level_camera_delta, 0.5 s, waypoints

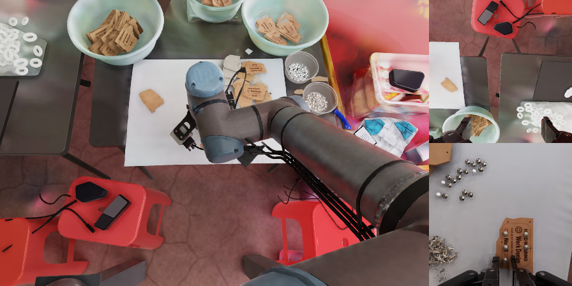R -1 741 281, -1 100 0, 19 0 -98, 15. L -423 350 182, -4 89 45, -100 -1 -6, 87. Camera 768, 4 95 32, 100 -4 0

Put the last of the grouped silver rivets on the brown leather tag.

R500476499500500500499 L500500500500500500501
